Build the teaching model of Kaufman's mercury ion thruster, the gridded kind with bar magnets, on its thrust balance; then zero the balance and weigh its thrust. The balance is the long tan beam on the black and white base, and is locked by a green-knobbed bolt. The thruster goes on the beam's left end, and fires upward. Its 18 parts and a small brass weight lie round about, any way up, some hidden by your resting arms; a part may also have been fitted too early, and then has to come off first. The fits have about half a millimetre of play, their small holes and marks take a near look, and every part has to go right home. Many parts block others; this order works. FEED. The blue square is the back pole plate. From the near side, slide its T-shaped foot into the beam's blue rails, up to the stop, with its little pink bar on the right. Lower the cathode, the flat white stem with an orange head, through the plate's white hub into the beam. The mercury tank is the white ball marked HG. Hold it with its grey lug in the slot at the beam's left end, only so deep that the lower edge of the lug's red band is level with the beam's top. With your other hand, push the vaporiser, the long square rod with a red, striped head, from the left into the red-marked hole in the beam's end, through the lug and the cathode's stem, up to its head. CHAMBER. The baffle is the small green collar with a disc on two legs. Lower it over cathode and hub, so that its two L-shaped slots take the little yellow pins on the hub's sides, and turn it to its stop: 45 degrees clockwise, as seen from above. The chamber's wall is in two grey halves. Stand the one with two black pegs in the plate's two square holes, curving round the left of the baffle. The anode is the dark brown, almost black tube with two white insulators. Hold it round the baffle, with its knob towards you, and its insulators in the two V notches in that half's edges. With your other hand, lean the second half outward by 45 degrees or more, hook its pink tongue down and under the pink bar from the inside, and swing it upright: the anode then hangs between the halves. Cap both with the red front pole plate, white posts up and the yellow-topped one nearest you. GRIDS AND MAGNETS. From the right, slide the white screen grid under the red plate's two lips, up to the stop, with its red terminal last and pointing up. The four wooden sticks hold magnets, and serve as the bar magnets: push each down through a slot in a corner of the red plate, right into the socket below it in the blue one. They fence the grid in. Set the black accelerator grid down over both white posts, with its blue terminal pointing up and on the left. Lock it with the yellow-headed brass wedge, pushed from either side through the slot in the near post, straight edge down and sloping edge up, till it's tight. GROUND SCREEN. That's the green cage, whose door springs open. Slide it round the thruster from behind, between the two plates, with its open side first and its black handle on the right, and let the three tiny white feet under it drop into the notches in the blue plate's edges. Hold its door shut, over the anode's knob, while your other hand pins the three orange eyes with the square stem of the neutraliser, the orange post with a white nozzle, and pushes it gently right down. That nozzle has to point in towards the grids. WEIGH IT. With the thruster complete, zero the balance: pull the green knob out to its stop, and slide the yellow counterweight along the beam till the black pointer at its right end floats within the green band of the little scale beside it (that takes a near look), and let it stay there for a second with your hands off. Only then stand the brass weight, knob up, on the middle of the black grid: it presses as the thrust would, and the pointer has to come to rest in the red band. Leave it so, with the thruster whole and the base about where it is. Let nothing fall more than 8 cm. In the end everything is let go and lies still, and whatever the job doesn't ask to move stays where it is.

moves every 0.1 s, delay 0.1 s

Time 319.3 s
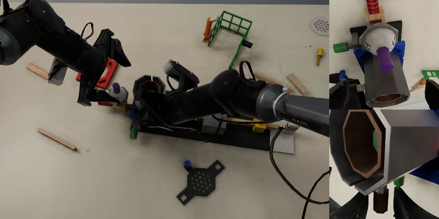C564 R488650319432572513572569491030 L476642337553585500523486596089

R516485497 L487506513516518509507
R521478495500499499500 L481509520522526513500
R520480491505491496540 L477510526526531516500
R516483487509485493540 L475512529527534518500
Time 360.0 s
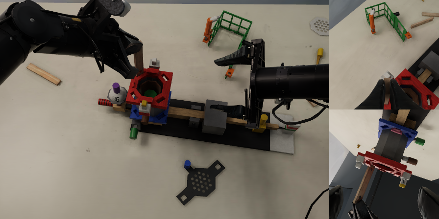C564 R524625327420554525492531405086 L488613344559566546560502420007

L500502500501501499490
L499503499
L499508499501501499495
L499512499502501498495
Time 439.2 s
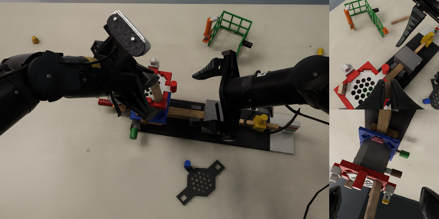C564 R515630321434572522499528404090 L496614326559567545560500420007

L506499502496501506500
L507499503496501507500
L507500503496501507500
L506500503496500507500
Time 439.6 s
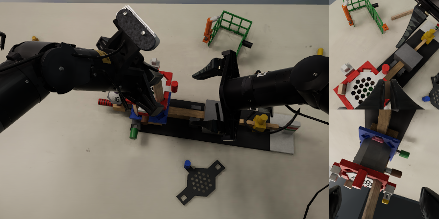C564 R515630321434572522499528404090 L498614327555572542560501420007

L504499502497500505500
L502498500499500503500
L500498499
L500497499
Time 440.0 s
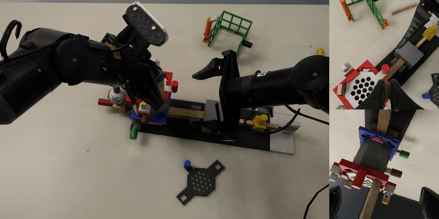C564 R515630321434572522499528404090 L499615328552576540560501420007

L500497499
L500497499
L500498499
L501498499
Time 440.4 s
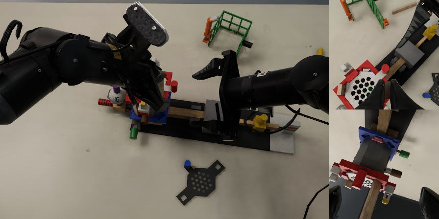C564 R515630321434572522499528404090 L499614327551576540560501420007

hold
hold
hold
hold
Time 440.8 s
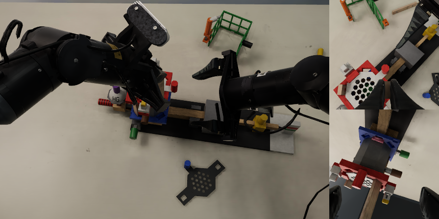C564 R515630321434572522499528404090 L499614327551576540560502420007

L500501500499500500490
L501503501
L501507501
L502512502
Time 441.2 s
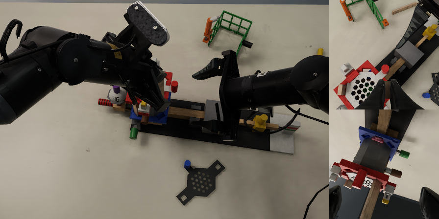C564 R515630321434572522499528404090 L499614327551576540560502420007

L501519503
L500525503
L499528503
L499529503
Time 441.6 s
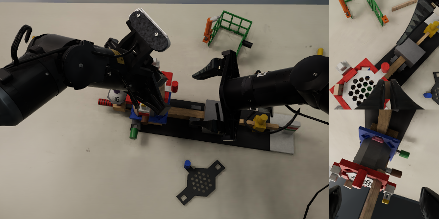C564 R515630321434572522499528404090 L500619327551577539560501420007

L499528503
L499527502499498499494
L499523502
L498518502
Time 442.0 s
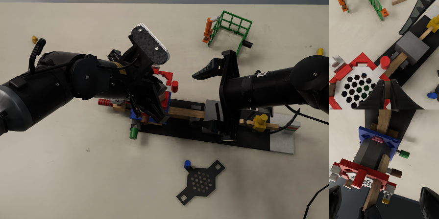C564 R515630321434572522499528404090 L500627328551577539560501420007

L498512502
L498508502
L498506502
L498505502
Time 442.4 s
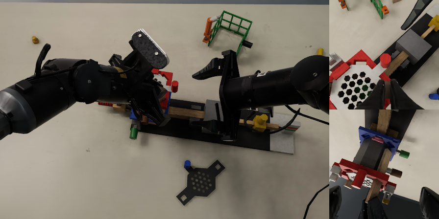C564 R515630321434572522499528404090 L500630328551576539560500420007

L498504501
L499502500
hold
hold
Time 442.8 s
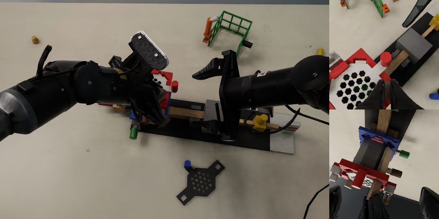C564 R515630321434572522499528404090 L499631328551576539561500420007

hold
L501502500
L501504499501501501494
L501505499
L501505500
L501505500
L502505499
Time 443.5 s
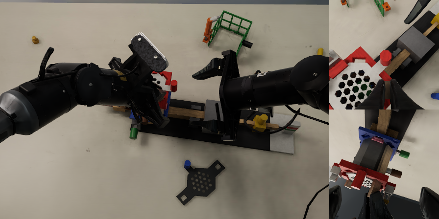C564 R515630321434572522499528404090 L499632328551577539561501421007

L502504500
L501504500
L501504499
L501504499
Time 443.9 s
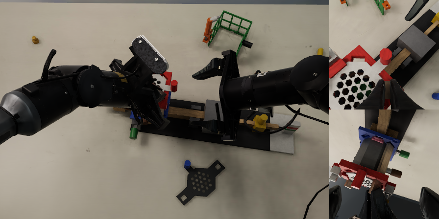C564 R515630321434572522499528404090 L499634328551577540561501420007

L501503500
L501503499
L501503499
L501502499
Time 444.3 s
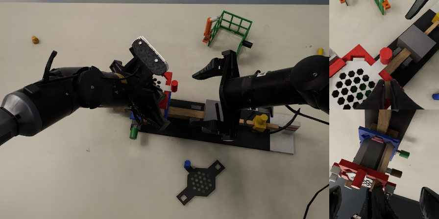C564 R515630321434572522499528404090 L499634328551576540561501421007

hold
hold
hold
hold
hold
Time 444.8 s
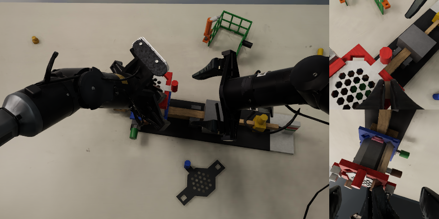C564 R515630321434572522499528404090 L499635328551576540561501420007

R509504508499502500460 L500502500
R517508517498503499460 L500503500
R533516530496506498460 L500503500500500500514
R545520539494508498477 L500501500500500500507
